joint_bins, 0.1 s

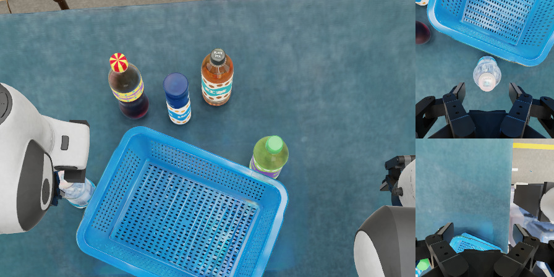R joints 1 -40 0 -154 -1 111 44, 322 -251 304, -4 -1 -100, -100 -3 4, 85. L joints 1 -13 4 -149 2 136 50, 425 284 201, 1 0 -100, -100 3 -1, 64. Camera 206 28 1081, 30 0 -95, -2 -100 0

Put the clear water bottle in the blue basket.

128 128 128 128 128 128 128 255 128 130 128 127 127 130 129 192
